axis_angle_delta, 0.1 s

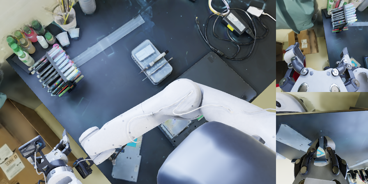R 336 123 23, 0 0 -100, 100 -3 0, 13. L 457 241 217, 80 -12 -59, -14 -99 1, 121. Camera 221 56 1264, 15 -14 -98, -67 -74 0

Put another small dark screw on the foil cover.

right position: 0.1 0.0 -1.0; rotation: -0.63 -0.23 0.74 0.2; gripper: 1.4
